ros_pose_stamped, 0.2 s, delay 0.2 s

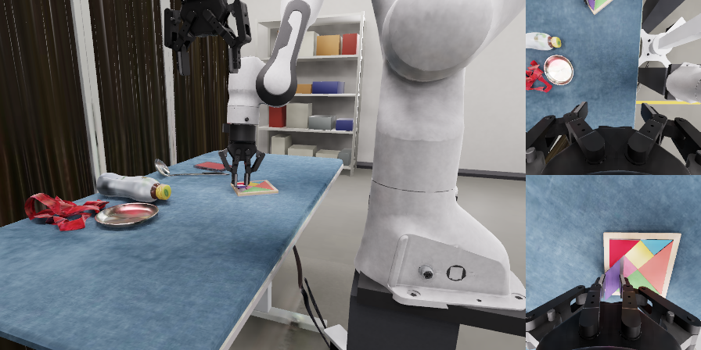R 415 -77 36, 0 13 -99, -82 -57 -8, 22. L 326 246 315, -2 -2 -100, -100 1 2, 85. Camera 41 762 284, 33 -91 -25, -94 -34 0
right_pose: {position: {x: 0.4150, y: -0.0768, z: 0.0359}, orientation: {x: -0.886, y: 0.459, z: 0.028, w: 0.059}}
right_gripper: {position: 0.0221}
left_pose: {position: {x: 0.3259, y: 0.2456, z: 0.3147}, orientation: {x: 0.703, y: -0.711, z: 0.002, w: 0.016}}
left_gripper: {position: 0.0849}

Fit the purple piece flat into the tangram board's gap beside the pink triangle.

right_pose: {position: {x: 0.4131, y: -0.0769, z: 0.0360}, orientation: {x: -0.885, y: 0.462, z: 0.031, w: 0.055}}
right_gripper: {position: 0.0000}
